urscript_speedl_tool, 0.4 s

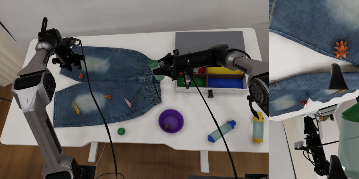R -7 666 395, -95 32 5, -14 -27 -95, 35. L -389 765 488, 0 100 0, 100 0 5, 40. Camera 856, -13 90 42, 99 14 0

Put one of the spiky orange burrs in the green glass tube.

speedl(in_tool([0.002, 0.001, 0.000, 0.00, 0.00, 0.00]), a=5) # right
rq_move(255) # right
speedl(in_tool([-0.003, -0.001, 0.084, 0.00, 0.00, 0.00]), a=5) # left
rq_move(153) # left
